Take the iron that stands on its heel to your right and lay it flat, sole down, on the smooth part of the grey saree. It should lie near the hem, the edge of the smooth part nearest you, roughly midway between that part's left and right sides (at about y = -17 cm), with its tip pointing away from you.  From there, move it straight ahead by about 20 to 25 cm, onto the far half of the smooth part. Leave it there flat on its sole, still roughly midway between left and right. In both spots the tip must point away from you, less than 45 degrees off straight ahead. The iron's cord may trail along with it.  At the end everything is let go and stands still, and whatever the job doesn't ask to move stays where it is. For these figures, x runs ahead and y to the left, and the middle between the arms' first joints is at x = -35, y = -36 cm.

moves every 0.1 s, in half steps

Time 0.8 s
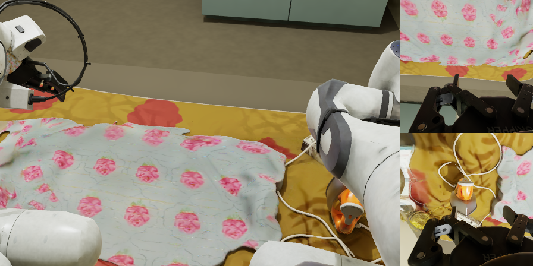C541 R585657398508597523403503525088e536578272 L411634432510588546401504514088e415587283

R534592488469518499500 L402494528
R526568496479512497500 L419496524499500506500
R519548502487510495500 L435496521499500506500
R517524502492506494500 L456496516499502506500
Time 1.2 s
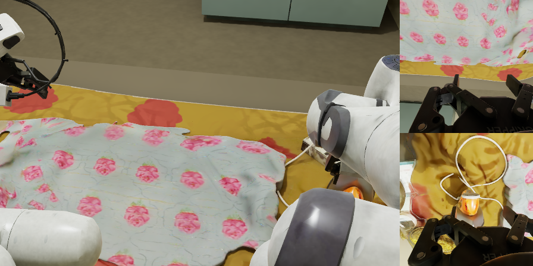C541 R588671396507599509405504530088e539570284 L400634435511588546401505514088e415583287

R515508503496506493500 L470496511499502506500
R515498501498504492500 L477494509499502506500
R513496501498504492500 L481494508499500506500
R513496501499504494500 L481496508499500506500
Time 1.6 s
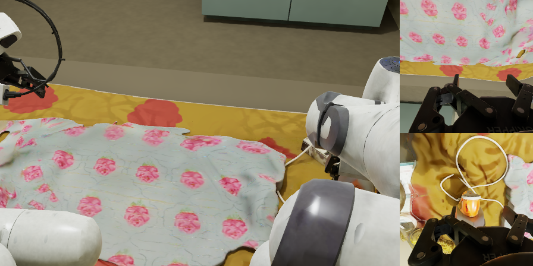C541 R588672396508599508405505531088e539569286 L398634435510588546401504514088e414582288

R513496501499504494500 L481496506499502506500
R511496502499504494500 L485496505
R509496502 L489498505
R504498501 L493500504
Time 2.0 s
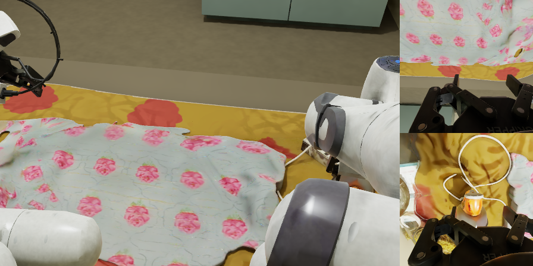C541 R590671396511599508406508532088e538569286 L397633436509589546401502515088e414581289

hold
hold
hold
hold
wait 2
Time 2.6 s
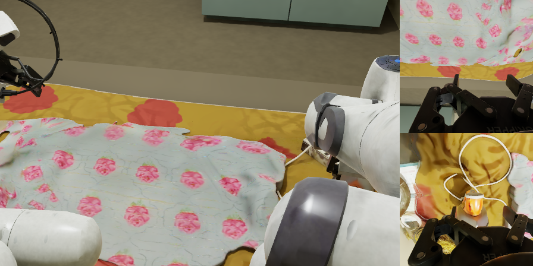C541 R590671396511599507406508533088e538569286 L396633436508589545401502515088e414581289

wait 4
R500518500
R502536500
R504568501
R507594503
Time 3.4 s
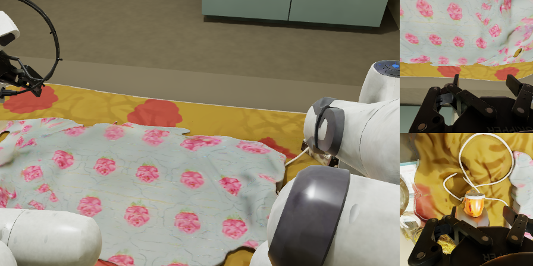C541 R590674397511599508406508532088e539568288 L396633436508589545401502515088e414581289

R508606500
R508608500
R508594498
R508580498
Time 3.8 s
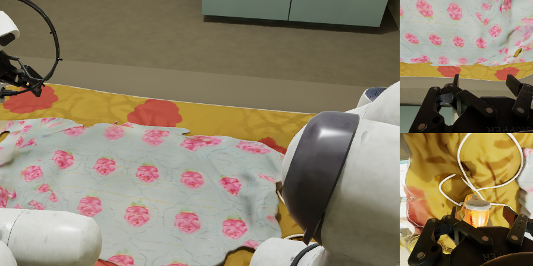C541 R592690398511599507406508532088e544563301 L396633436508589545401502515088e414581289

R508560498500500502491
R505542497500500502491
R503524495500500502482
R503512493502500502491
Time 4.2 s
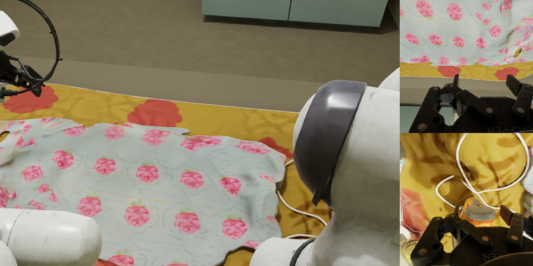C541 R592697398510599506406508532075e547561309 L396633436508589545401502515088e414581289

R503502495502500500491
R503500495
R501500494
R501500494
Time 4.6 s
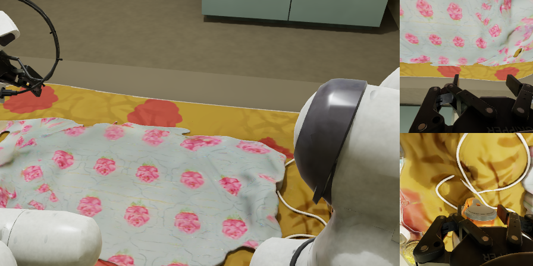C541 R592697398511599506406508532070e547561310 L396633436508589545401502515088e414581289

R501500494
R501500494
R499500494
R497498497
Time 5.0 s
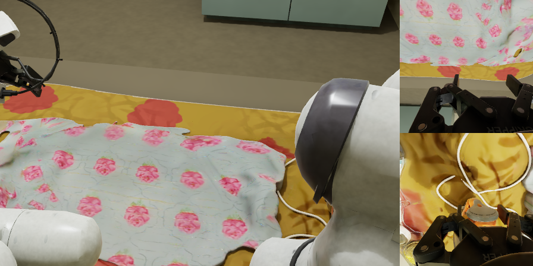C541 R593697398511599507406508532070e547561310 L396633436508589545401502515088e414581289

R497498497502500500460
R498500498502500500460
R498498498502500500460
R498498498500500500460
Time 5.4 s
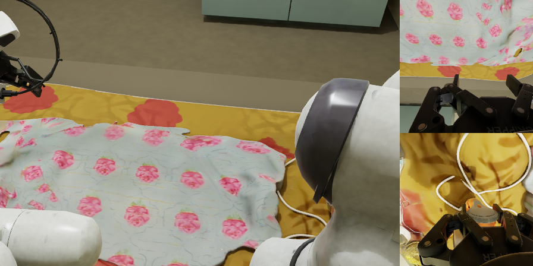C541 R593698398511599507406508532055e547561310 L396633436509589546401502515088e414581289

R498498498500500500460
R498498498500500500460
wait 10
R501486504
R502476508
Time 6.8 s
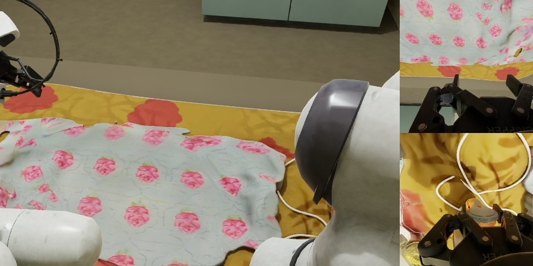C541 R592698398511599507406508532055e547561309 L396633436509589546401502515088e414581289

R505466511
R506456517
R508446525
R509440533
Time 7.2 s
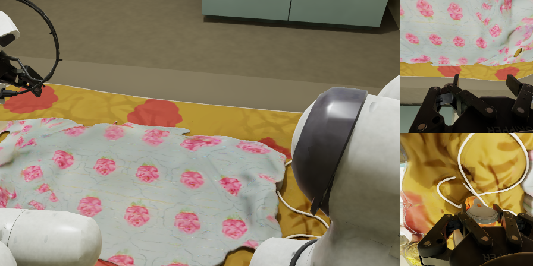C541 R592696396510599505406508532055e546562306 L396633436509589546401502515088e414581289

R508432537
R505428540
R496408544
R488388548504498501490
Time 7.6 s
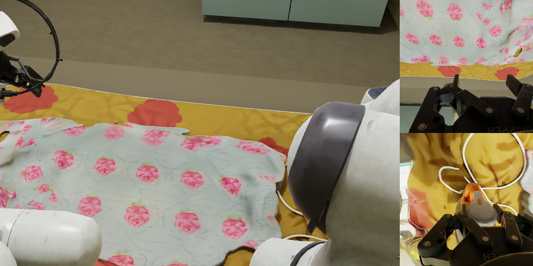C541 R593688397511599504406509532055e544563301 L396633436509589546401502515088e414581289

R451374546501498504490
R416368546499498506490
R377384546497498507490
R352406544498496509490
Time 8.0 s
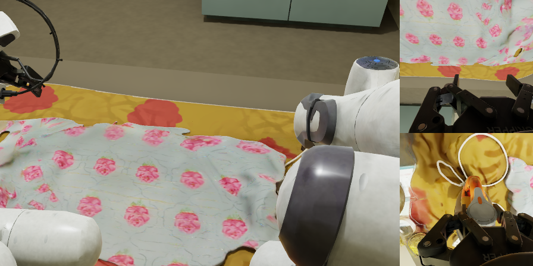C541 R583675399510599500405510531055e542566293 L396633436509589546401502515088e414581289

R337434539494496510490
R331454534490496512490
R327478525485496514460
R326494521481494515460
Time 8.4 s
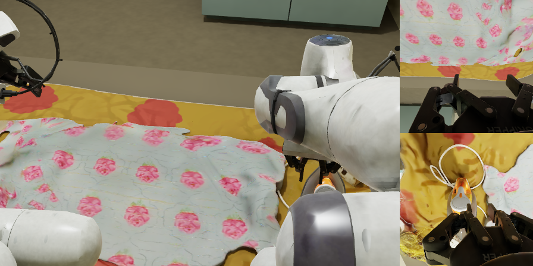C541 R561668400509599496405510529034e542568288 L396633436509589546401502515088e414581289

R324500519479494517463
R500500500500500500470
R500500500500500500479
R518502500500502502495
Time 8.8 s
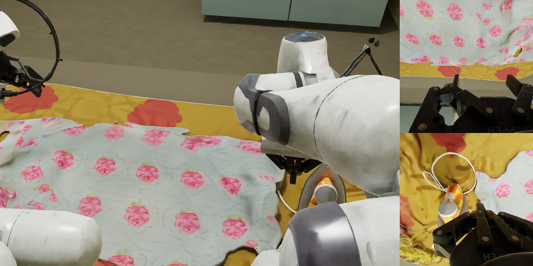C541 R553668399510599494405512529001e542568288 L396633436509589546401502515088e414581289

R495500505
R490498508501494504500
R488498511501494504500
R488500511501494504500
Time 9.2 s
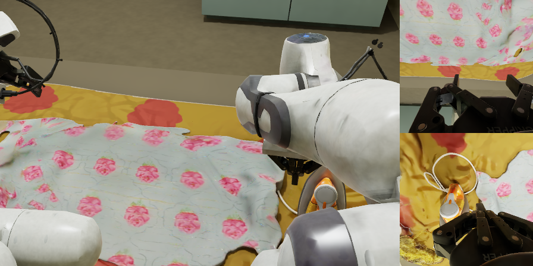C541 R554668399510599494405511530001e542569287 L396633436509589546401502515088e414581289

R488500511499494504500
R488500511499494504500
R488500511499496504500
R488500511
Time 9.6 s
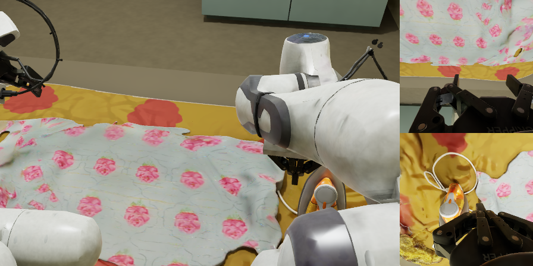C541 R554667399510599494405511528001e542569287 L396633436509589546401502515088e414581289

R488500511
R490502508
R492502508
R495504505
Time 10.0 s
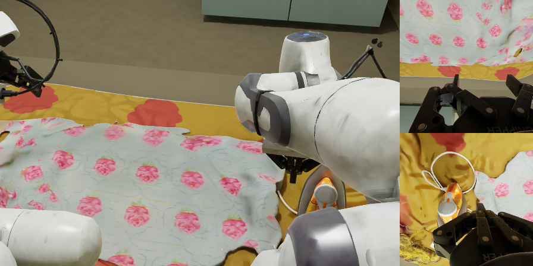C541 R553667399509599495404510527001e542569287 L396633436509589546401502515088e414581289

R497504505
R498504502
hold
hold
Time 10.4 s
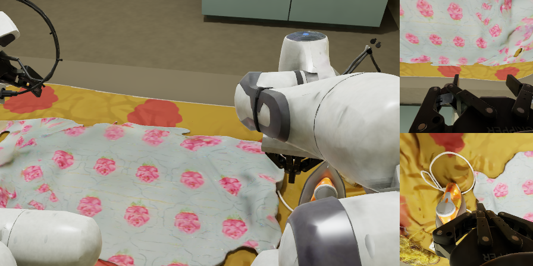C541 R552668400508599493404510527001e542568289 L396633436509589546401502515088e414581289

hold
hold
hold
R516498500504500499540
R531498501506500499540
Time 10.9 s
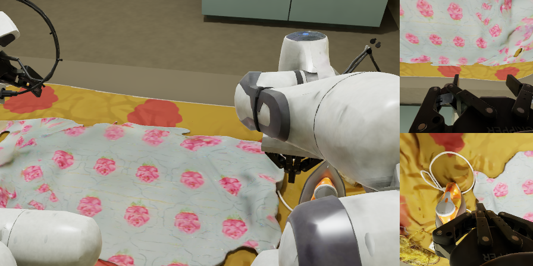C541 R552668400508599494404509527008e542568289 L396633436509589546401502515088e414581289

R560500503510498500540
R588502501513498501540
R606504499515498501540
R611504493516498498540
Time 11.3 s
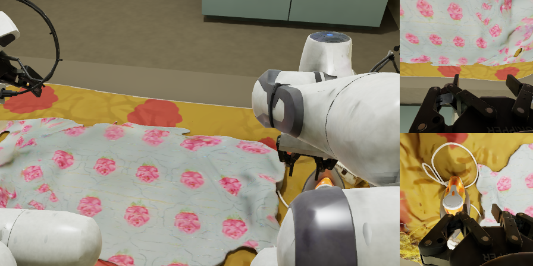C541 R559668403505600499404505528052e542567289 L396633436509589546401502515088e414581289

R592504490513498495537
R573504486509498494524
R547502483506498492512
R531502483504498491500
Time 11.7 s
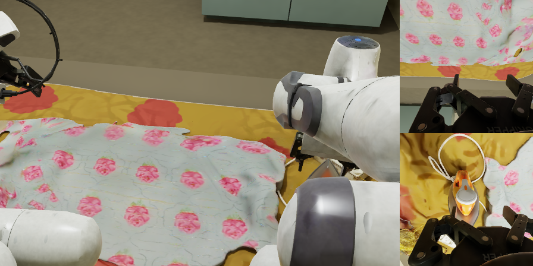C541 R569668404503600504404502528088e542567289 L396633436509589546401502515088e414581289

R523500483502498491500
R520500481502498491500
R521500483502498491500
R521500483502498491500
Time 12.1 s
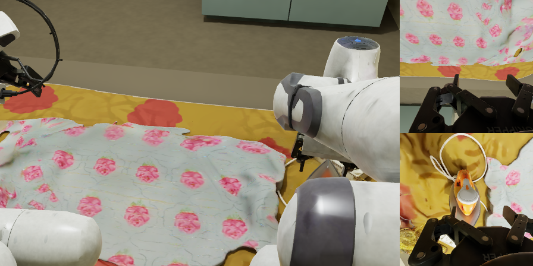C541 R570668404505600504404504527088e542568289 L396633436509589546401502515088e414581289

R517500484503498493500
R511498487
R506496490
R503498495
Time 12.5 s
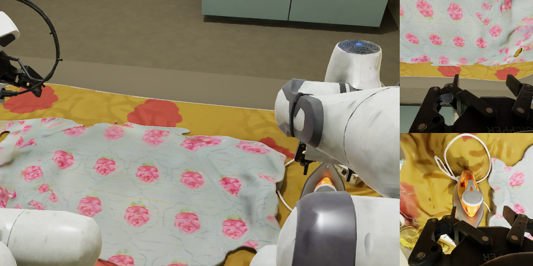C541 R572668402507600505404506527088e541569286 L396633436509589546401502515088e414581289

hold
hold
hold
hold
R501502504
R501502504
R501502504
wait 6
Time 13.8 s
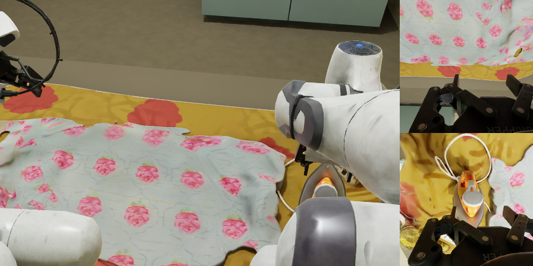C541 R572668401507600505404506527088e541569285 L396633436509589546401502515088e414581289

hold
hold
R500496502
R500496502
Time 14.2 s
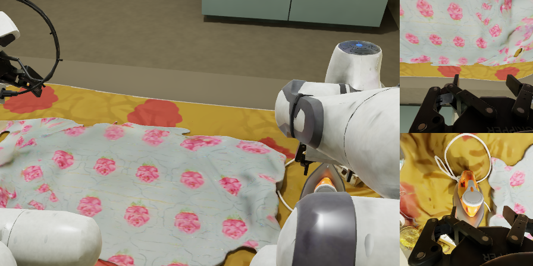C541 R572669402507600505404506527088e541569286 L396633436509589546401502515088e414581289

hold
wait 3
R497514497
R497528497
R501552496498500498500
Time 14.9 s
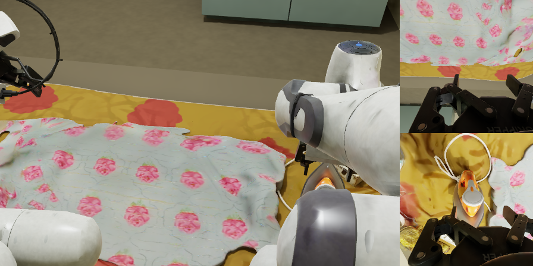C541 R572669402507600505404506527088e542568287 L396633436509589546401502515088e414581289

R504572499
R506580499
R506582499
R506570499
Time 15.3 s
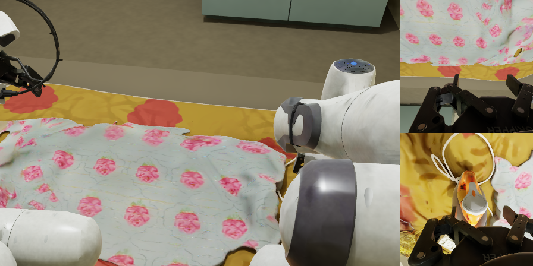C541 R573678402507600504404506526088e543566293 L396633436509589546401502515088e414581289

R504560499
R504544499502500498491
R502532498502500498491
R502520498502502498482
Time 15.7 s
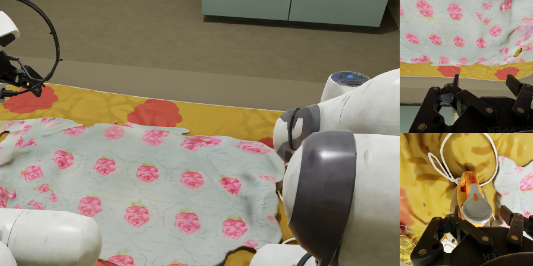C541 R574686403507600503404506526080e544564299 L396633436509589546401502515088e414581289

R499510496503502497491
R499506496503502497491
R499504496
R499504494
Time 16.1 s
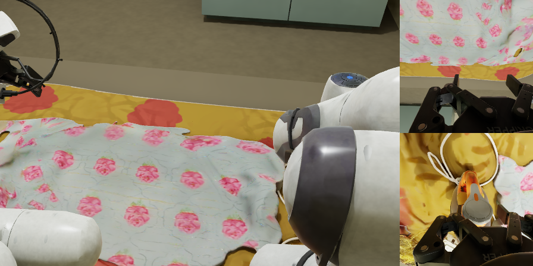C541 R574686403508600503404507526070e544564300 L396633436509589546401502515088e414581289

R499504494
R499504494
R499502494
R499498496
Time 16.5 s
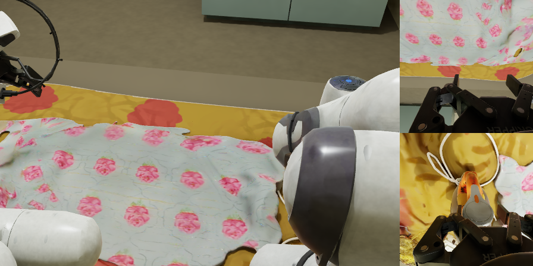C541 R574688402508600504404507526070e544564300 L396633436509589546401502515088e414581289

R498496498
R500496498502500498460
R500498498502500498460
R500498498500500500460
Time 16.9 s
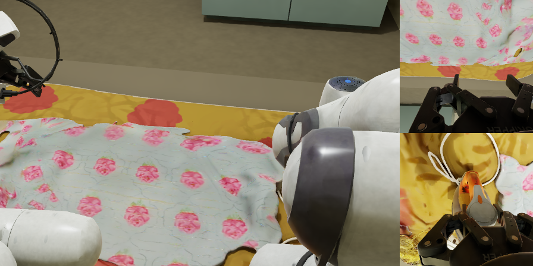C541 R574688402509600504404508527055e544564299 L396633436509589546401502515088e414581289

R496498499500500500460
R496498499500500500460
R496498499500500500460
R496498499
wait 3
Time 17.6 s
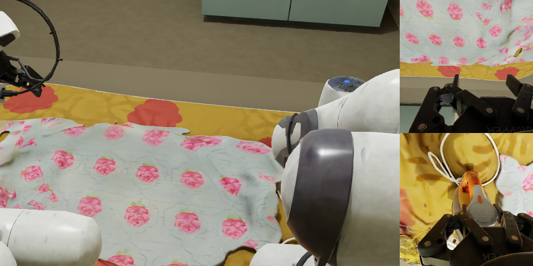C541 R574688402509599504404508527055e544564299 L396633436509589546401502515088e414581289

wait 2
R499488504
R502478508
R503466512
R504456518
R505446523
R507436533
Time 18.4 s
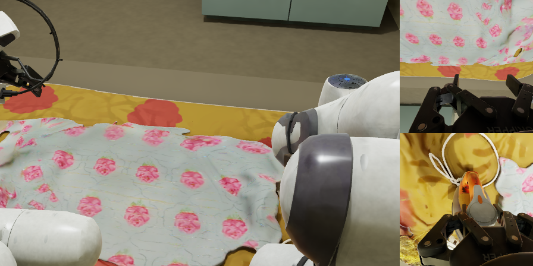C541 R574686401509600502404508527055e543564298 L396633436509589546401502515088e414581289

R504426538
R503420540
R482404539503498503490
R464388539
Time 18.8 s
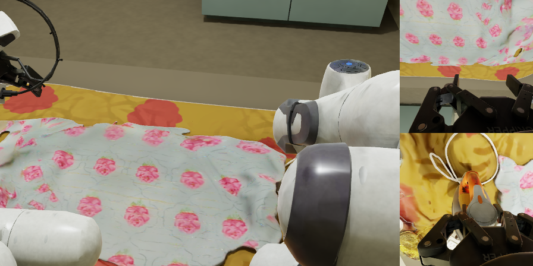C541 R575680403510599502404509527055e543565296 L396633436509589546401502515088e414581289

R419390533497498507490
R379398529496498509490
R348422526492498510490
R333444523489496513490
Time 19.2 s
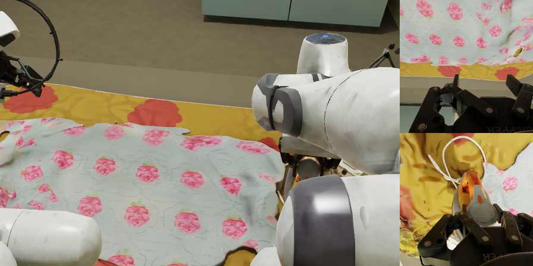C541 R562669404510600498404510526055e542566291 L396633436509589546401502515088e414581289

R331462522485496514490
R331472522483496514490
R331480524479496517490
R328486527477496517490
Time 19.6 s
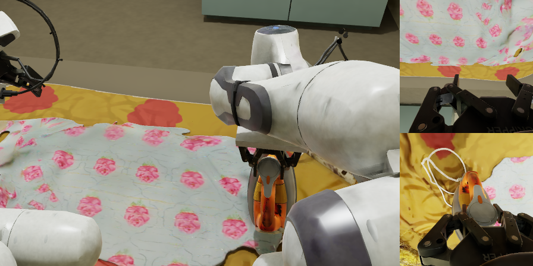C541 R536666402507599490403509523055e543566293 L396633436509589546401502515088e414581289

R324492527473498518490
R321496526471498519490
R318500522469498519490
R318502519470498521490
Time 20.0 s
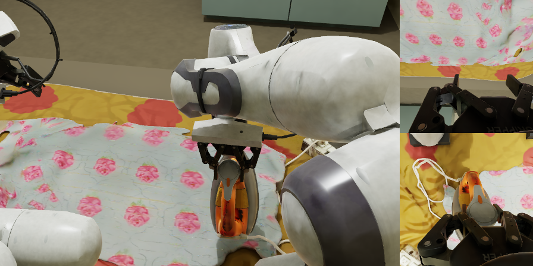C541 R513668401503598480402507520055e543563304 L396633436509589546401502515088e414581289

R317506517468498522490
R316508513468498520490
R316512513469498519490
R314516511469500519490
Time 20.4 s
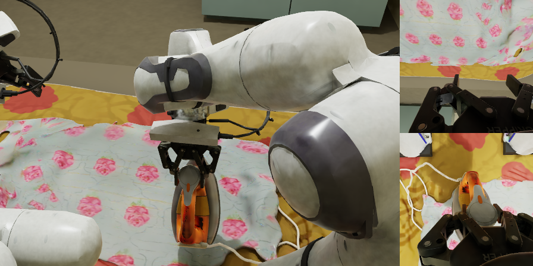C541 R491672399500595470402505517055e541561319 L396633436509589546401502515088e414581289

R314522511469500519490
R316528513471500519490
R326534521473502516490
R334540527475504516490
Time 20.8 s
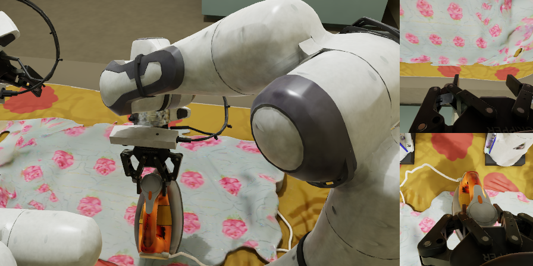C541 R469677397497592461401503514055e537563336 L396633436509589546401502515088e414581289

R353546537479504515490
R369552548483504514490
R405552571486504511490
R436550590489504507490
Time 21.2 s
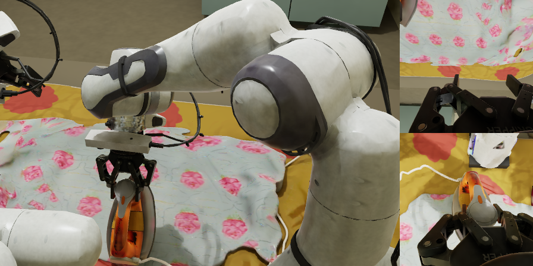C541 R454684400493590456401499514055e533568352 L396633436509589546401502515088e414581289

R465548606493504504490
R481546617493504504490
R489552617495504503490
R493558612493504504490
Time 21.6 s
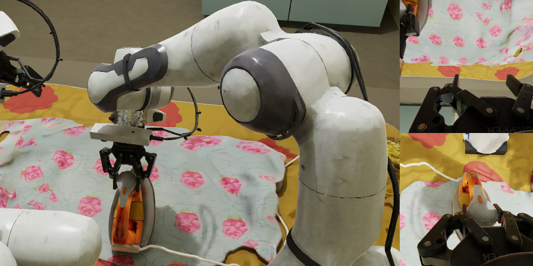C541 R453690411492590456401499515055e531574362 L396633436509589546401502515088e414581289

R494566602493502504490
R495574597495500503490
R496584591
R496590583495496503490
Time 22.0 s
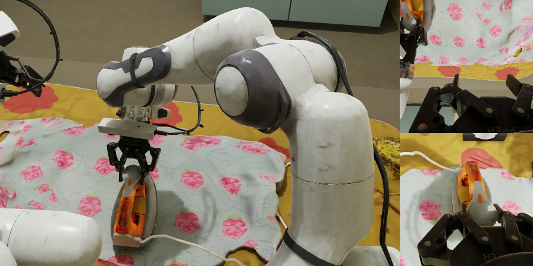C541 R454696424491589455402499518055e530581372 L396633436509589546401502515088e414581289

R495590571495496503490
R495588559495496503490
R494580544496496501490
R493572534
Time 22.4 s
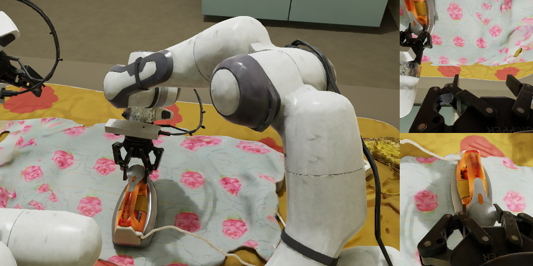C541 R455703431490589455402498518055e529587378 L396633436509589546401502515088e414581289

R493560524
R491552516
R492546512
R494544510
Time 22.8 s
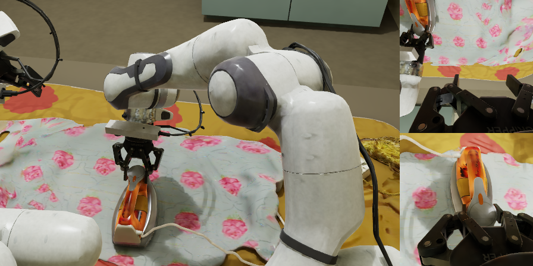C541 R455705432491589455402498517055e528589379 L396633436509589546401502515088e414581289

R494542510
R494542510
R494542508
R495536503
